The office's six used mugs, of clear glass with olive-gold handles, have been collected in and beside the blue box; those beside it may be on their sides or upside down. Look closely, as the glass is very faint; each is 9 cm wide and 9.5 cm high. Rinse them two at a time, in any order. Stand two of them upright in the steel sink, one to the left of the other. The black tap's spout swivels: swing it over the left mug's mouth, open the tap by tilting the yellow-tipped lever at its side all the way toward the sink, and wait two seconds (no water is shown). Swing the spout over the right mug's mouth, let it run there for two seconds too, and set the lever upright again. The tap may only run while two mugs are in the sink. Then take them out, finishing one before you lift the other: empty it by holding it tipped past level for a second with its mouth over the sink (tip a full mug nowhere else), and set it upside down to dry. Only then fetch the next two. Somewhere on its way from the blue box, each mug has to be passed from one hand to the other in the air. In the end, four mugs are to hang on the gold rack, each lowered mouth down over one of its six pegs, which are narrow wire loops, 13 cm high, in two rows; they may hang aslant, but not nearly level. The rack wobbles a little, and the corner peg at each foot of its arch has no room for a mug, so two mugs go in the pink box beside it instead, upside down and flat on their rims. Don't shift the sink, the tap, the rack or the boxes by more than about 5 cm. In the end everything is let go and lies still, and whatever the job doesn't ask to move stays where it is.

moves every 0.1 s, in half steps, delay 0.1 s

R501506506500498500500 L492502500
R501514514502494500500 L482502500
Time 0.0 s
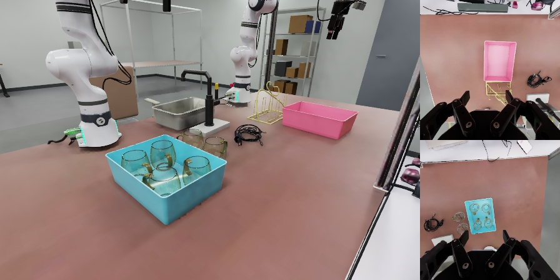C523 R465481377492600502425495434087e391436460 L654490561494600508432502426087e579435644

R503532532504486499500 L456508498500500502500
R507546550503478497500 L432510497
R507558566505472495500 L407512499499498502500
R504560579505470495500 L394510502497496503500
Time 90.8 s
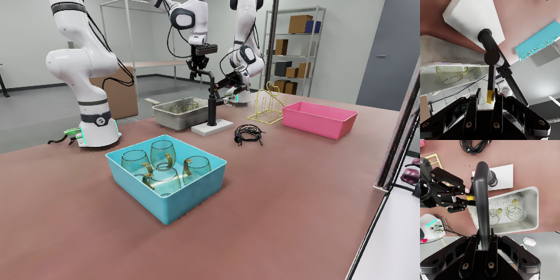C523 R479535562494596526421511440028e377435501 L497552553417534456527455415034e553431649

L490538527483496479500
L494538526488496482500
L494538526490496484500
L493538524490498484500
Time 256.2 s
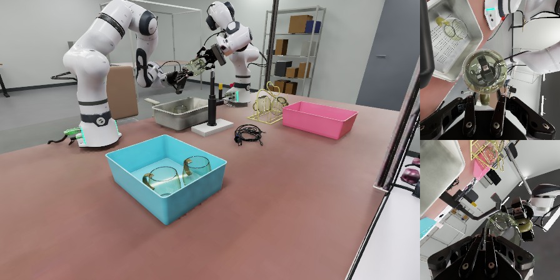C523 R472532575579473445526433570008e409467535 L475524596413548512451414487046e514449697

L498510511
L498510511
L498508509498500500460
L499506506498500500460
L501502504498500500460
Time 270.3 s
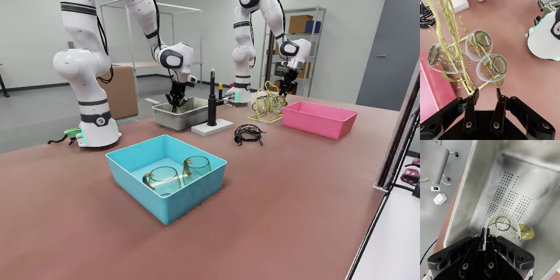C523 R446583550477597505595524479009e398436490 L620574617469595492475500597045e563429663

L512476526508498500500
L512480526508498500500
L512484526508498500500e494500518
L512484526508498498500e494500518
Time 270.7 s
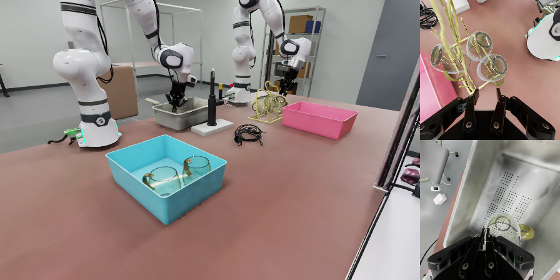C523 R446583550477597505595524479009e398436490 L620573617469595492474500597045e562429664

L509486522508498498500
L505486513
L501490506
L500494502
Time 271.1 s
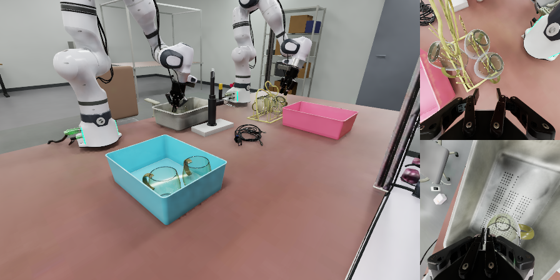C523 R446583550477597505595524479009e398436490 L622572620470595494473498596045e562429666

hold
hold
hold
hold
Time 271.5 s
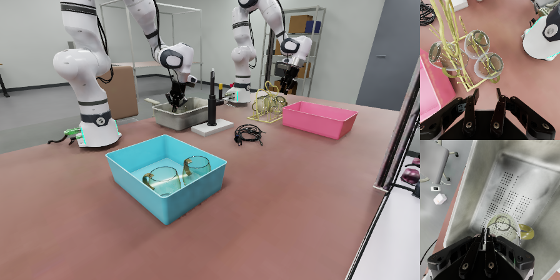C523 R446583550477597505595524479009e398436490 L622571620470595495474497596045e561429666

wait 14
R500490500 L500492500
R500482500 L500482500
R502456500498500499492 L498456499
R502430500495500495492 L493430497500498502500
R502402500488498484492 L481408490504492501500
R504380499483498473492 L468396485508486498500
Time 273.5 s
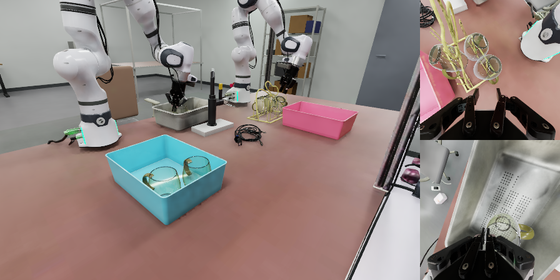C523 R447581550477597504595524479009e395436491 L620568621468595496474495596045e559429668

R502376501476500460492 L450402479512480497500
R500380502473500453492 L434412472516478496500
R504398499468500450492 L421428471519476495500
R510418489465500449492 L415440471520474497500
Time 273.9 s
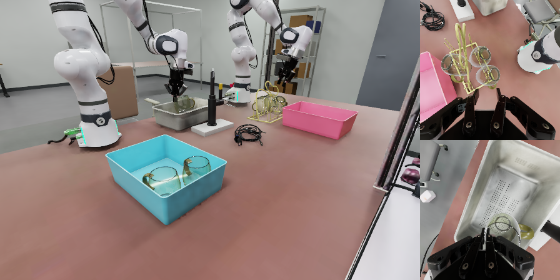C523 R448567553492600495598506479009e378434494 L614555618467595499464488593045e548430673

R517436486465500449492 L411452471522472497500
R524446486466500450492 L407458470520470499500
R529450485466500450492 L404462469518470500500
R536452487466502450492 L401462463516468500500
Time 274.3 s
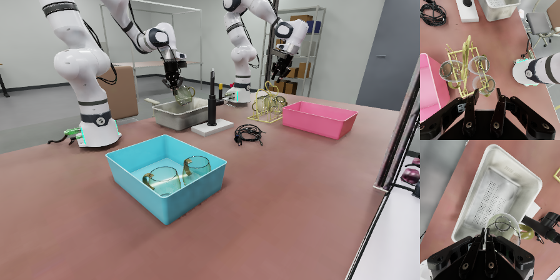C523 R449559554519596479596477482009e363435498 L600548614467594509451475583045e539432677

R539450491465502449492 L399460462516468500500
R542446496463502449492 L399460462516468500500
R542446496463502447492 L401458462517468502500
R544444496463502447492 L402456459517468502500
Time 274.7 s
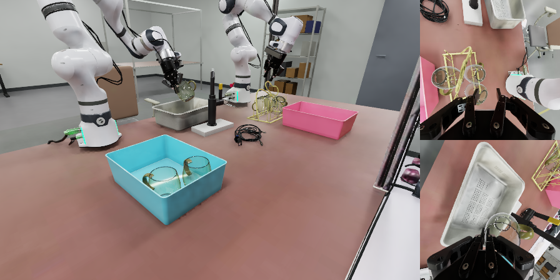C523 R453556556540585466588454488009e357438504 L587545610466593516439465571045e535434679

R546446495463502445492 L404454457517468502500
R548446495460502444492 L403452455517468502500
R549446497460502442492 L401452453517468502500
R549448497457504440492 L401452453515470505500
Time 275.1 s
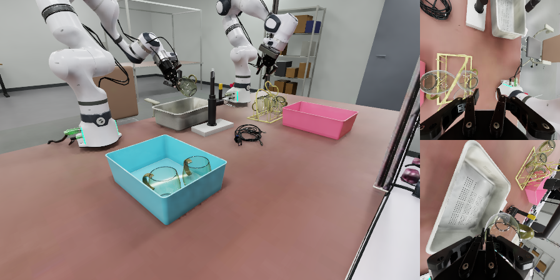C523 R456553558557570457576436496009e349444513 L574540606462590521428457555045e532435680

R549448499457504440492 L399452454515470505500e490506509
R549448501457502440492 L399454456517470504500
R550448503457502440492 L399454456517468504500
R550450503459502438492 L397454454517468504500
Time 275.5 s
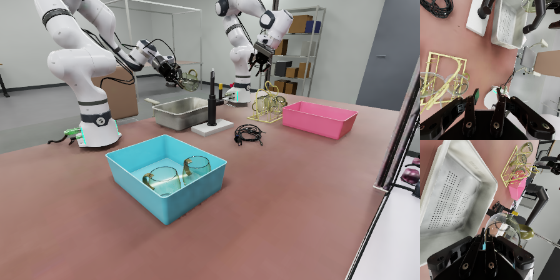C523 R460549560570550449562422507009e340454522 L562536602459588525422452541045e531435680

R548450505459502438492 L397456454518470506500
R546452506459504438492 L397456454518470506500
R545452508459504440492 L396456452520470508500
R545452510459504440492 L396456452520470508500
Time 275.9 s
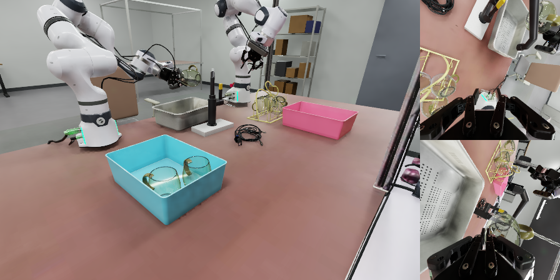C523 R464546561579524444541411520009e332469532 L549531598455585527417449522045e530435680

R543454510460502442492e468670567 L396456450521470510500
R539456509460502444492e477670559 L396456450521470510500
R532460507466504450492 L394456451521470511500
R525464502472504459492 L394456451521470511500
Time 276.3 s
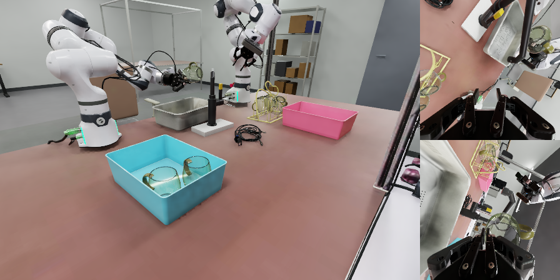C523 R469543564582497443520408534009e328486540 L536526593451582529415448503045e529435679

R518470500481504470492 L394456451521470511500
R513472495487506478492 L394454451523470511500
R510476489491506486492 L392454451523472511500
R507478486493506489492 L392454451523472511500
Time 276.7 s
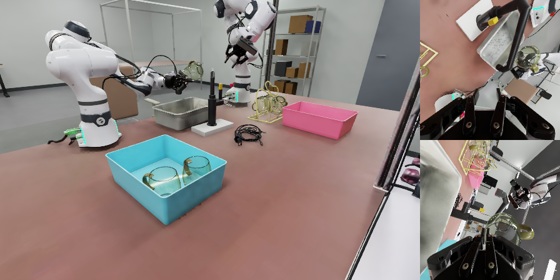C523 R471541566582484445510409540009e327497543 L523522588445578529416448483045e529435678

R509480484493506489492 L392452451522472513500
R509480484493508489492 L390452452522470513500
R509484486494506491492 L393450453522470513500
R508490492494504493492 L393452453523470511500e521490477
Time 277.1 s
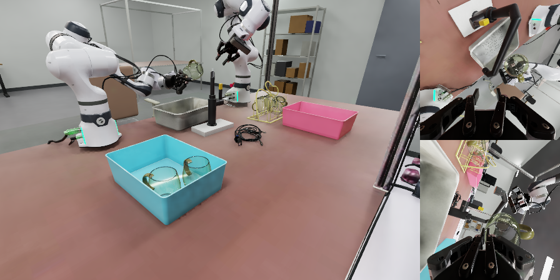C523 R471539564580481443508409541009e327498543 L507517583439574529422450462045e530434675

R504494499495500495492 L395452455521472511500e521490477
R500496502 L401456453519474512500
R497498503 L418462457515478511500
R496498501 L429466461513482511500
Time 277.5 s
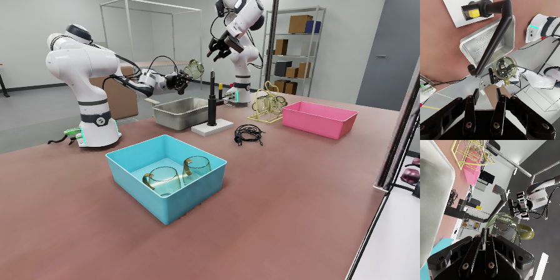C523 R472539564579478443506410543009e328500544 L495513579435570529428455447045e531434674

R496500499 L438468463509484510500
R495500497 L442470464507486511500
R495500497 L447472467507488511500
R495500497 L452474470505488511500
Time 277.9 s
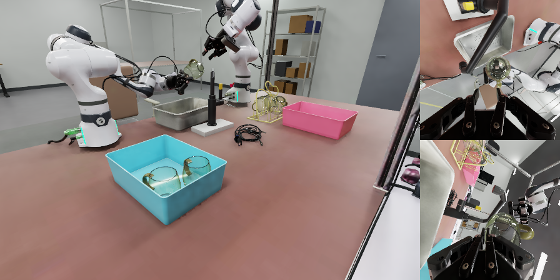C523 R472539564579478444505410544009e327501544 L491511577433568528432457440045e532434673

R497500497 L456474471504490509500
R497500495 L457474473502492510500
R499500494 L457474473502492510500
R499500494 L455474474502492510500
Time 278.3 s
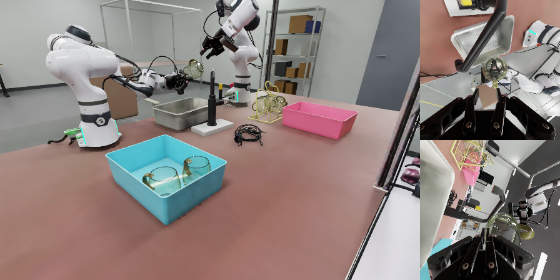C523 R472538565580477444505410544009e327501544 L488510576431567527435459436045e532434673

R499500494 L459476475502492510500
R499500494 L465478475500494510500
R499502496 L470480478500496510500
R500502498 L472480478498496511500
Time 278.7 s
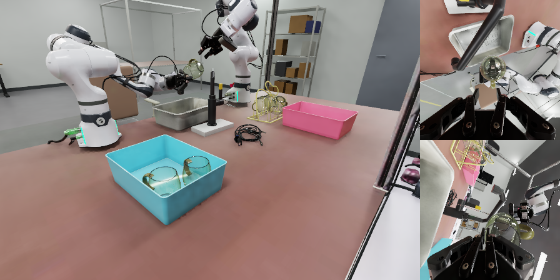C523 R472538564579477444505410544009e327501544 L486509575431567527436460434045e532434673

L473480480498496511500
L473480480498496511500
R500504500 L480484484500498508500
R500504500 L487490489
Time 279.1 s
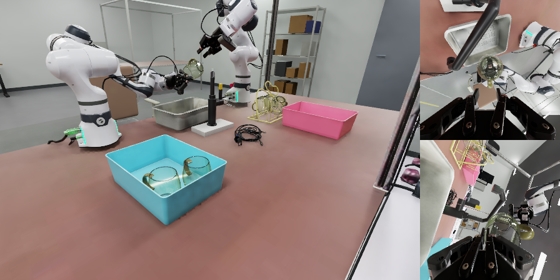C523 R471538564579477444506410544009e327501544 L484508574429565525438458434045e532433672

R500504500 L494494493
L499498496
hold
hold
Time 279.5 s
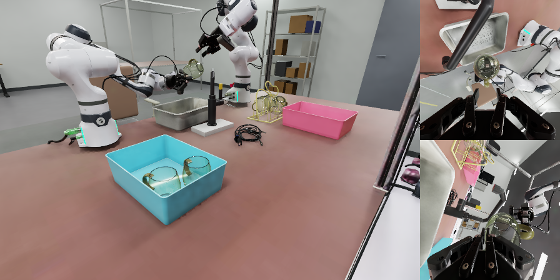C523 R471538564579478443506410544009e327500544 L482507573427563526439457433045e533433671

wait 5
L499504502
L493508506
L482522512
L472534519
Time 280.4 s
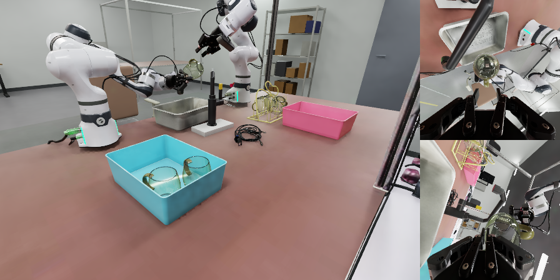C523 R471538564580478443507410543009e327500544 L481507573427563526439457434045e533433670

L465546525498500500500
L462554531
L473542527
L477540526
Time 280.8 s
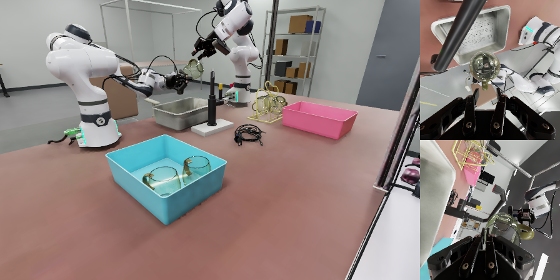C523 R471538564580479443507410544009e327500544 L475513575427562527439457433045e532433671

L480534521
L484532518494502499500
L484530518494502499500
L486528518494502499500
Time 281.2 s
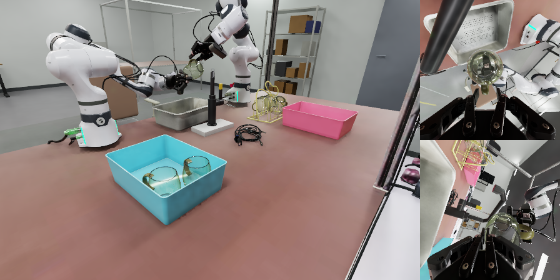C523 R471538564580479443507410544009e327500544 L472516577427562527440457433045e532434671

L487524515494502499500
L489524515494502499500
L489522515
L489524515
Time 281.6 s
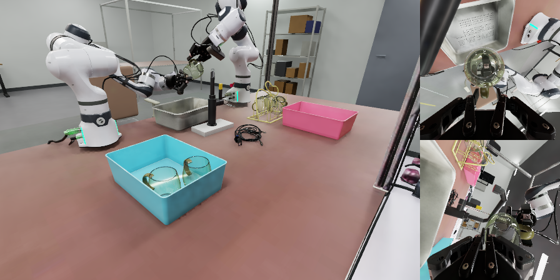C523 R471538564580479443507410544009e327500544 L469518578427563526439457433045e531434672

L495520514
L497518513
L497516513
L498514511
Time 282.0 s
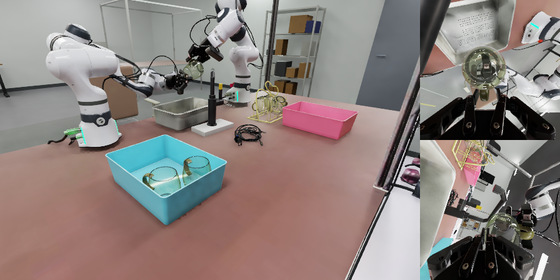C523 R471538564580479443507410544009e327500544 L468519578427563526439457433045e531434672

L500514510
L502512510
L502512510
L502512510
L502510510
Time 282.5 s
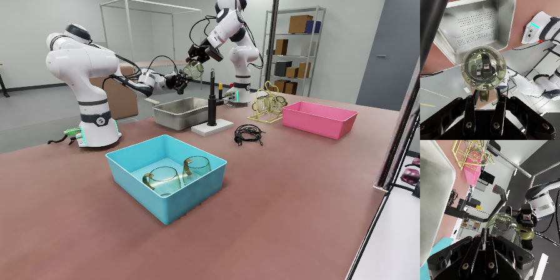C523 R471539564580479443507410544009e327500544 L467520578427563526439457433045e531434672

L502510510496502499460
L502506508498502499460
L503500503498500499460
L504498501498500499472
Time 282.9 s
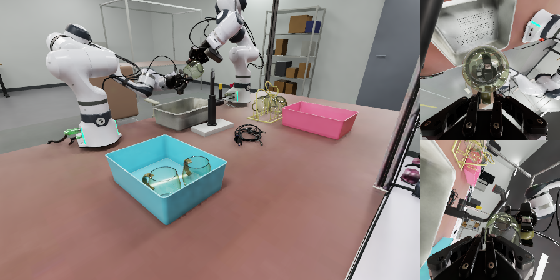C523 R471539564580479443507410544009e327500544 L467521580427563526439456434018e531434672

L504496501500500498482
L504496501500500498482
L504498501500500498482
L504498501
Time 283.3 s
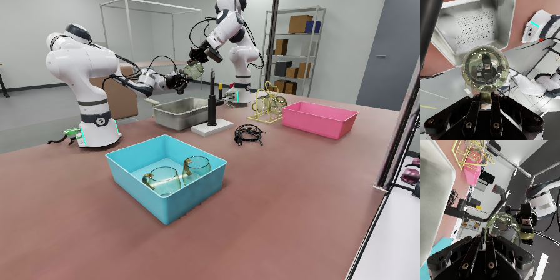C523 R472538564580479443507410543009e327500544 L467521579427563526439456435018e531434673

L504498501
L502500501
L502500501
hold
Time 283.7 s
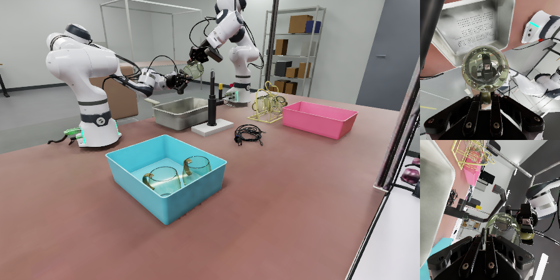C523 R472538564580479443507410543009e327500544 L467521580427564525438455435018e530434673

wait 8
R500502498500500500536
R500502498500500500536
R500502498500500500536
R500500498500502500525
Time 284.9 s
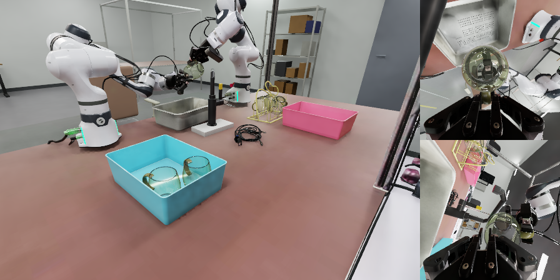C523 R471539564580479444507410544032e327500544 L468522580427563526439456434017e530434673

R501496498502502500512 L497496497
R501494498 L495494497
R501494498 L495494497
R501496498 L495496497
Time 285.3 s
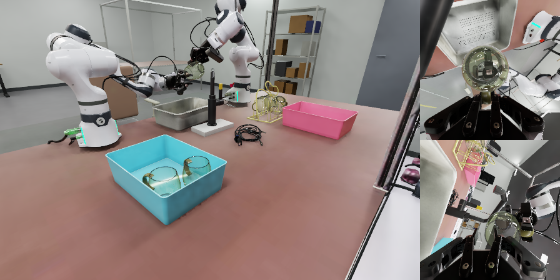C523 R471539564580479444507410544044e327500544 L468522580427564526439456434017e530434673

R502496500 L495496497
L495496497
L496496499
hold
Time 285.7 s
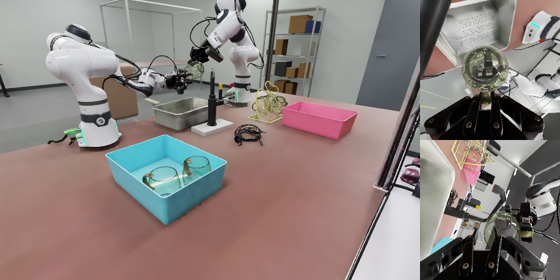C523 R471538564579478443507410543044e327500544 L468521580427564525438456435017e530434674

hold
R501504498
R493506504 L507500494
R486508509 L514498489
R468516512503500505500 L533492474
R451524509505500513500 L551486462
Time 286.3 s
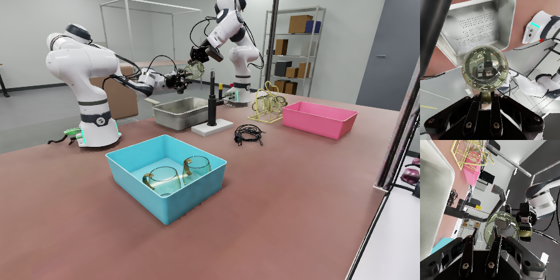C523 R471538565579479443506410542044e327500544 L469521579428565526438456435017e530434673

R462526476512500524500 L550466468503492497490
R474526442516500535500 L545448481504486493490
R491526410519500547500 L522434507507478486490
R503530388523500554500 L505428532505474476490
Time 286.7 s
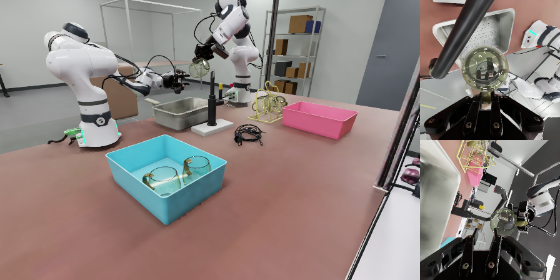C523 R468540564580485443510408538044e325496541 L476516575429566524440459431017e529435674

R502538378524500560500 L510430545501470469490
R499546379524500560500 L524434550499466461490
R493550382524498560500 L553450535498468464490
R493552389524496560500 L578466517497470470490
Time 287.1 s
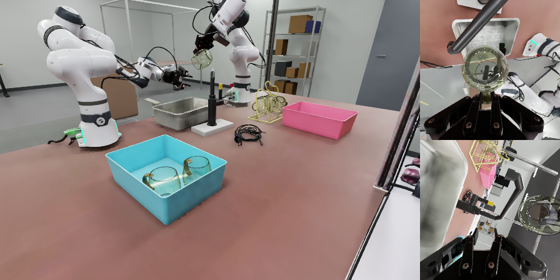C523 R471540549580509441529408526044e326480535 L477506580437575518444471422017e523440686

R491554391524494558500 L594484499497474480490
R490556394522494559500 L602496487501478487490
R488560396522492559500 L606506479502482491490
R487564400522492559500 L605512475503484493490
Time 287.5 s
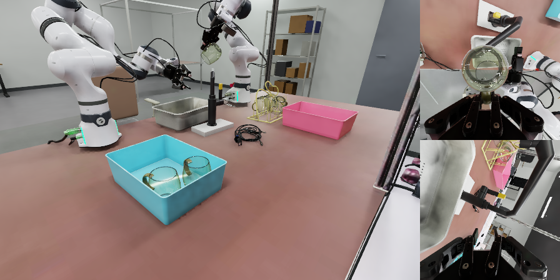C523 R474542533575533443549414514044e330464526 L489502582446584510450478416017e518445694

R484568403522490559500 L599518475502482491490
R482570406522490559500 L595524476502482489490
R481570410524490558500e588398393 L591534477503482487490e502492483
R482570414524490558500e590408393 L591540477503480485490e502492483
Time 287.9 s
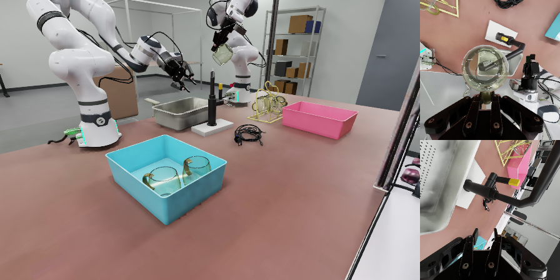C523 R476544517565556449567425503044e337450514 L503504578452587507456483412017e517444691

R480572416524490558500 L590544473503478485490
R481572420524488558500 L588548471502478483490
R480572424525490556500 L588552471502476483490
R481570426527490555500 L586558472502476481490
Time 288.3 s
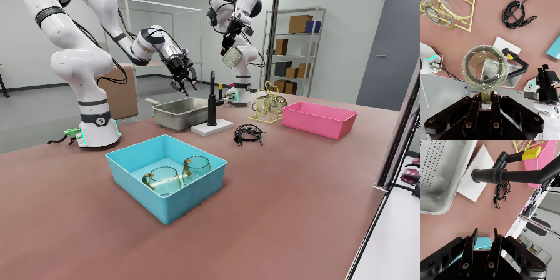C523 R477547502550576458582443496044e346440500 L516509576460592504464488407017e516445689

R482566430527490553500 L584564472501476479490
R482564430527490553500 L582566473503476479490
R482562430525492554500 L582568475503474477490
R486556431522492552500 L582568475503474477490
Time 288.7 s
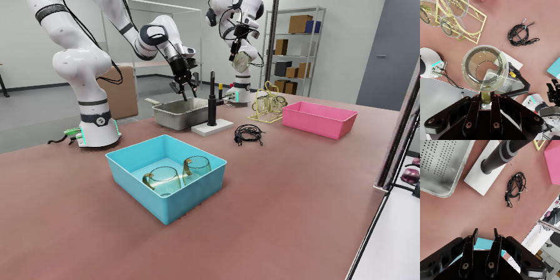C523 R476551487532590471593464490044e355435490 L528516572470595501475494403017e514445686

R492552432522492550500 L583568477502474475490
R496552431522490548500 L583570479502476475490
R498552431521490544500 L583570479502476475490
R500552430518492543500 L584570480502476475490
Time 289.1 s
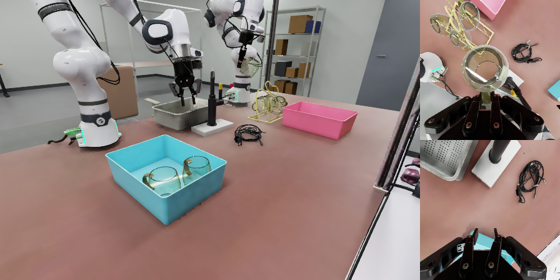C523 R475554473513598482598485487044e363433483 L539525569482598500488498401017e510446681

R502552428515492540500 L582570481502474475490
R503550423514492536500 L582570481504474474490
R504550421514492534500 L580572483504474472490
R503548417514494532500 L580572483504476472490
